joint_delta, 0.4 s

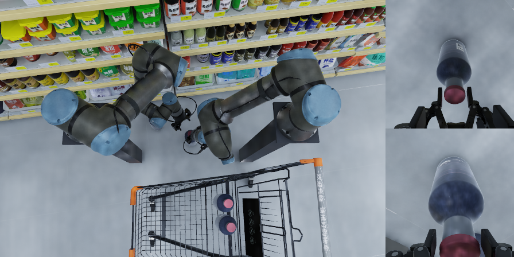R joints 15 -228 -53 23 72 -125, 118 -5 -1300, 23 25 -94, -74 67 0, 55. L joints -122 -208 -81 15 70 -79, 159 38 -1197, -22 -25 -94, 75 -67 0, 79. Camera -261 6 474, 23 -1 -97, -1 -100 1

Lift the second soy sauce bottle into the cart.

R506499493506501507523 L500491514495500500499
